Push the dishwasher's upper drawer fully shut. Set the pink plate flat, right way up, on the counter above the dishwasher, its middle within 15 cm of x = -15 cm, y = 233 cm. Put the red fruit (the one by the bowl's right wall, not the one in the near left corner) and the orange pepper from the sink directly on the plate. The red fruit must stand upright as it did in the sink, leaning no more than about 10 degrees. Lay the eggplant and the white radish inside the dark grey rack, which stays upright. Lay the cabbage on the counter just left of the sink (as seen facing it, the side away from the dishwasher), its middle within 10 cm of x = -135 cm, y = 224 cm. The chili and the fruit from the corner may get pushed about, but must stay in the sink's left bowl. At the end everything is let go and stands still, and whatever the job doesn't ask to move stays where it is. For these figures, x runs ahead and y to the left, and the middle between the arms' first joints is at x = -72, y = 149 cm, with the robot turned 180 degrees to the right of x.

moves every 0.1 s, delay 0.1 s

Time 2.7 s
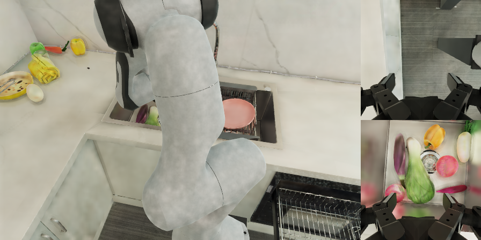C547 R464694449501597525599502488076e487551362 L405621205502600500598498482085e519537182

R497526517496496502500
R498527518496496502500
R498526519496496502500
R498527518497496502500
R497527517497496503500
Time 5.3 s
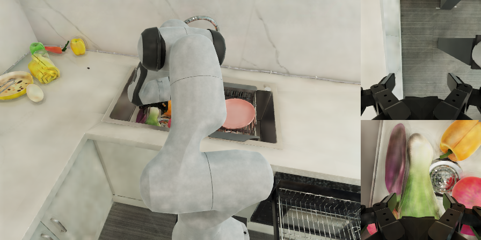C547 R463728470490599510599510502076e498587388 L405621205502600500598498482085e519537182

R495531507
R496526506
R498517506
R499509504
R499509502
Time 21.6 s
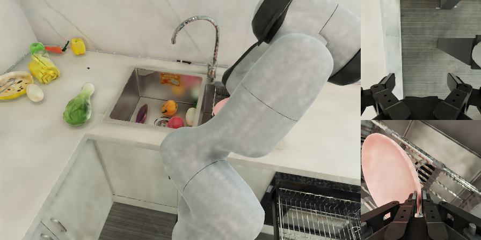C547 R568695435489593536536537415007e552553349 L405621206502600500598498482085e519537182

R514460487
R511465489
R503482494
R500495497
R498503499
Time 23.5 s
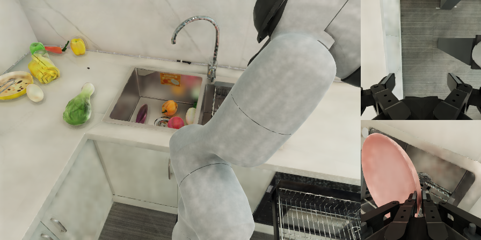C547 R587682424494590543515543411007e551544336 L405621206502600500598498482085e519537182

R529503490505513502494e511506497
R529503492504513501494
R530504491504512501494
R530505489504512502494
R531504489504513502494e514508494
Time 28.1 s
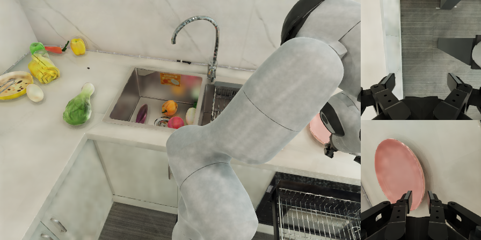C547 R639684395526579556449560439027e560551336 L405621206502600500598498482085e519537182

R490480500
R497494500
R502502498
R502499500
R502496501
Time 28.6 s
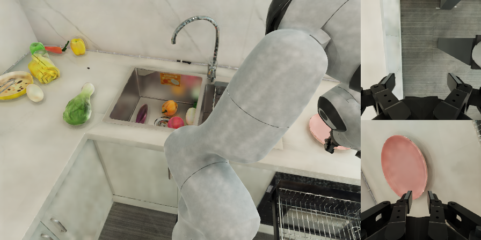C547 R635678394525579556449560438027e553545334 L405621206502600500598498482085e519537182

R500498501
hold
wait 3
R498500503500499500500e500500500
R493500513500496500500e499501504
R484502527499491500500e498502509
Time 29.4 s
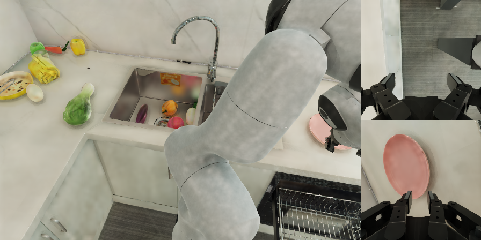C547 R635677396525579557450560438027e552545335 L405621206502600500598498482085e519537182

R476504540497486500500e497504515
R467506550496483500500e496506520
R459506558495480500500e493507523
R448506563495477499500e490507525
R438508566494475498500e488508528
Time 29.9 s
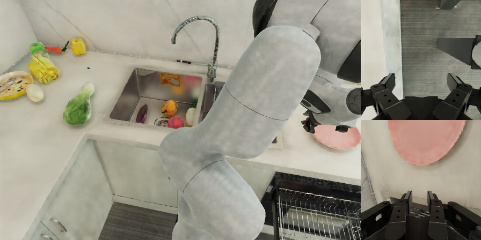C547 R617679422507581558474557422027e550547344 L405621205502600500598498482085e519537182

R428509566494473498500e485509529
R419510564494472497500e482510530
R410510561494471496500e478510530
R402510554494470495500e474511529
R396511547493470494500e470511528
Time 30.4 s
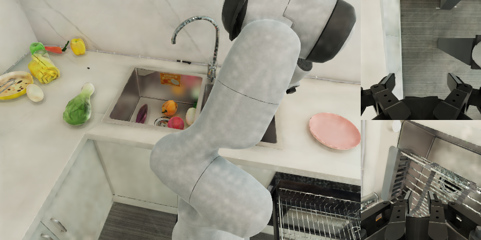C547 R573683457482587546524549416027e540552359 L405621205502600500598498482085e519537182

R393511538494470493500e468511526
R391512529495470492500e466512523
R392512519497471492500e465512520
R396512510498473492500e465511517
R401511502498475491500e465511514
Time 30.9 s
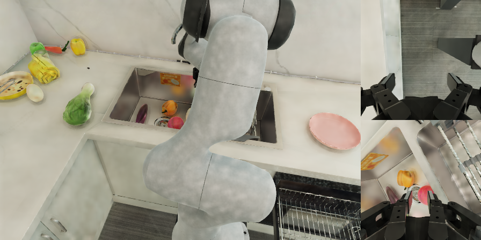C547 R513689474473593525573536442027e522557371 L405621205502600500598498482085e519537182

R408510497499477491500e466510511
R417509492500479492500e468510508
R428509489500482494500e472509506
R440508488501485494500e476508504
R453506490501487495500e481507503
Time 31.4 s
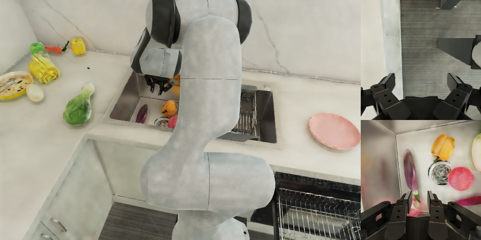C547 R463693470479597513595524481027e505561376 L405621206502600500598498482085e519537182

R467505491501491496500e486505501
R483503496500496498500e492503501
R496502500e498502501
R501501502
R501501501
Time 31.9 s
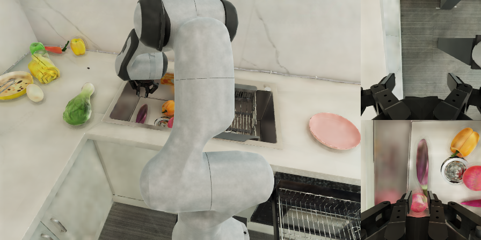C547 R454694468481597512597521489027e500563377 L405621206502600500598498482085e519537182

hold
hold
hold
hold
hold
hold
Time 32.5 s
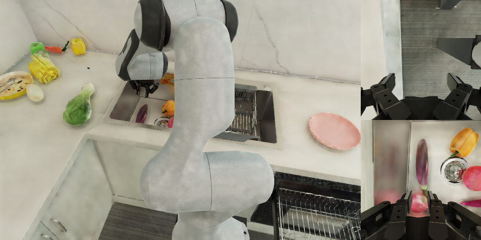C547 R453695468481597512597521489027e500564378 L405621205502600500598498482085e519537182

hold
R499511504500500500539
R497522508500500500539
R496530512501500500537
R495530513501500500527
R496527512500500500518
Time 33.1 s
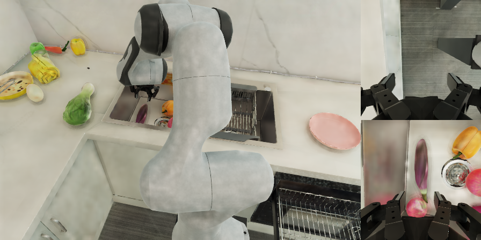C547 R452706472481597512597520489057e498573382 L405621205502600500598498482085e519537182

R496527513500500500509
R496528513
R495528513
R496515508
R498513507
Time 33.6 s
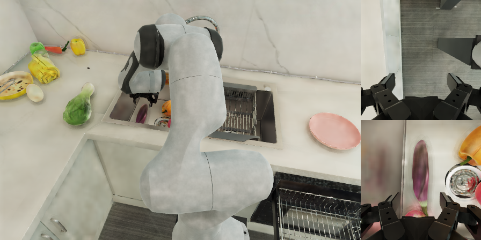C547 R450719477481597512597520489066e496585387 L405621205502600500598498482085e519537182

R499512507
R498518508
R498513505
R498507504
R499505504
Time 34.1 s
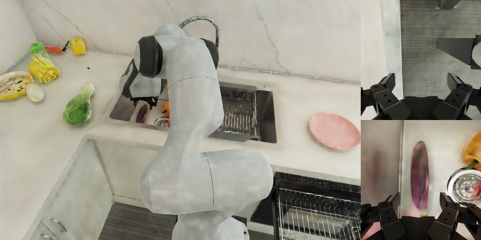C547 R449726480481597512597520489066e495593389 L405621205502600500598498482085e519537182

R499508504
R499509503
R499506503
R499505503
R499506504
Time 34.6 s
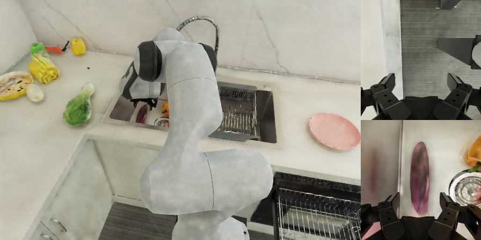C547 R449729481481597512597520489066e494597390 L405621205502600500598498482085e519537182

R499505503
R500502502
hold
hold
hold
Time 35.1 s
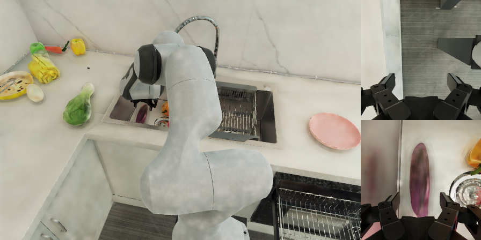C547 R449731482481597512597520489066e493601390 L405621205502600500598498482085e519537182

hold
R497511501
R494524502
R492531505
R494527506
R495517506
R497509503
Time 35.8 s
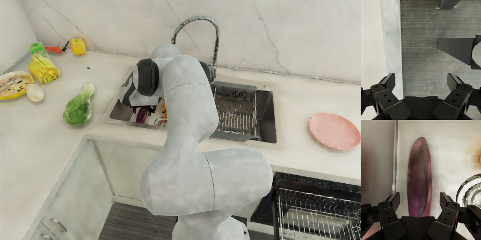C547 R446742483481597512597520489066e492610391 L405621205502600500598498482085e519537182

R498509503
R498510502
R498511503
R497510502
R498507502
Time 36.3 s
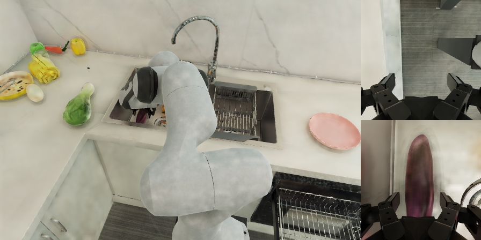C547 R445747484481597512597520489066e491617390 L405621205502600500598498482085e519537182

R499507502
R499507502
R498507502
R499504501
hold
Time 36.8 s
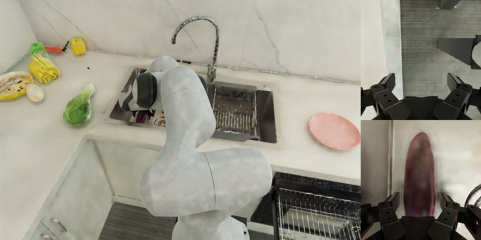C547 R444750484481597512597520489066e490621390 L405621205502600500598498482085e519537182

hold
hold
hold
R500500501500500500460
R500500501500500500460
R500501500500500500460
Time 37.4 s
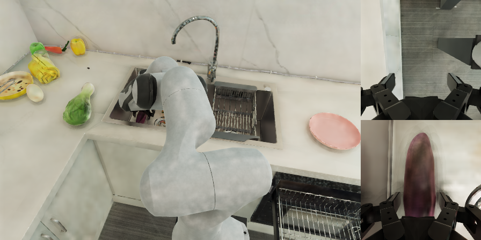C547 R445750484481597512597520489058e490621390 L405621205502600500598498482085e519537182

R500501500500500500460
R500502500500500500460
R499502500500500500460
R501486499500500500460
R502471497
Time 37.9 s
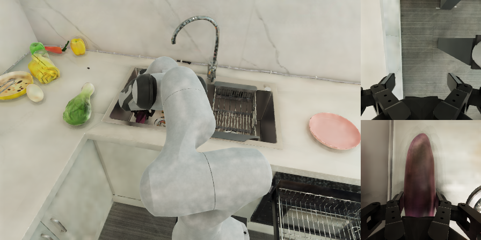C547 R445750485481597512597520489048e490619390 L405621205502600500598498482085e519537182

R504450497
R505441496
R506442494
R505445493
R506445493
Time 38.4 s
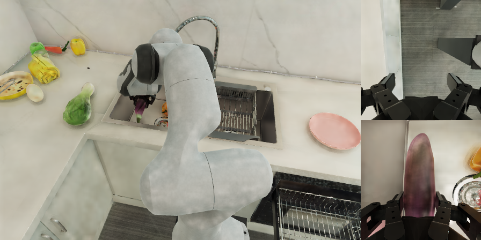C547 R447724484481597513597520489048e493596389 L405621205502600500598498482085e519537182

R507443494
R515445492
R522448491
R526457490
R526463491
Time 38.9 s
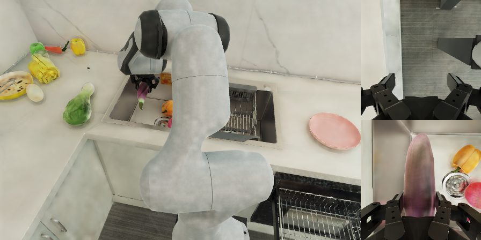C547 R456694481481597513597520489048e499572382 L405621205502600500598498482085e519537182

R513481494
R503494496
R496502498
R498500500
R500497501
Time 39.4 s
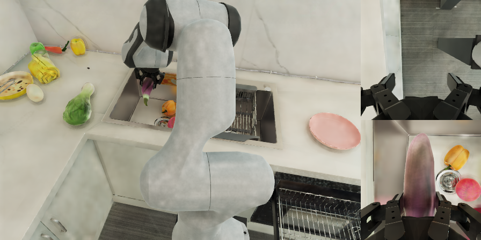C547 R459690479481597512597520489048e502566379 L405621205502600500598498482085e519537182

R500498500
hold
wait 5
R512500498
R525500495500500501490
R535500494
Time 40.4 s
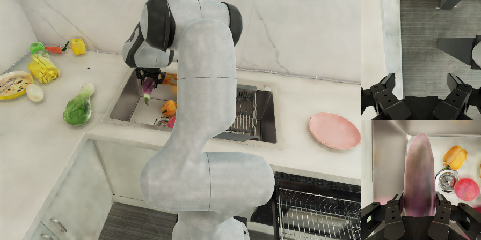C547 R462689479481597512597520489048e504565379 L405621205502600500598498482085e519537182

R534500494501500502490
R529501493
R530501493501500502490
R532500493
R533500494501501501490
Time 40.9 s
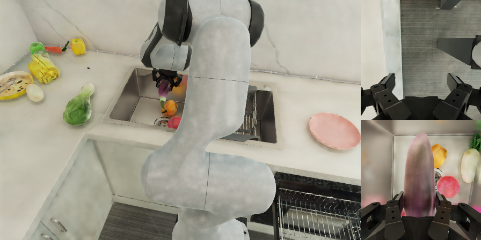C547 R480690475479597513597523488048e513561376 L405621205502600500598498482085e519537182

R531500493
R530501494501500502490
R531500494
R533500494
R532500493500500501490
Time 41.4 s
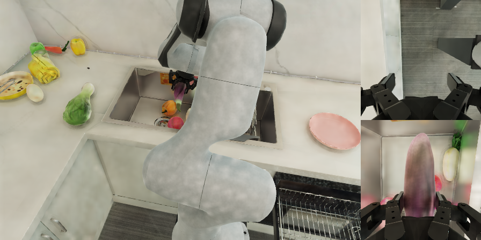C547 R498690471477596513596525487048e522558373 L405621205502600500598498482085e519537182

R530500493
R532501494500500502490
R532500494
R531500494501501501490
R531500494
